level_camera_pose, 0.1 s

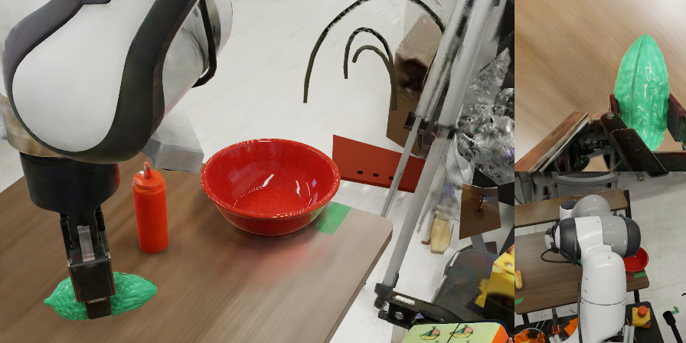R -147 487 522, 3 100 -1, 28 -2 -96, 38. Camera 556, 0 56 83, 100 0 0
R463622381503600499528498404038

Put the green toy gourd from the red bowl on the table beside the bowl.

R459628383500600500524500403000
